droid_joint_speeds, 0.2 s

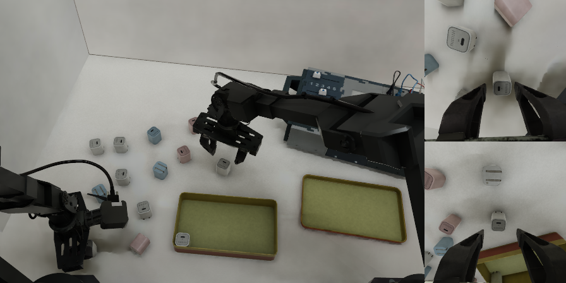R joints 39 36 -4 -2 57 67, 364 16 71, 0 0 -100, -43 -90 0, 52. L joints 7 1 70 -2 18 86, 161 316 38, 0 0 -100, -98 -21 0, 45. Camera -110 44 820, 57 0 -82, 0 -100 0

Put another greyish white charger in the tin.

[0.00, 0.00, 0.00, 0.00, 0.00, 0.00, 0.22, 0.00, 0.04, 0.00, 0.00, -0.04, 0.01, 0.35]
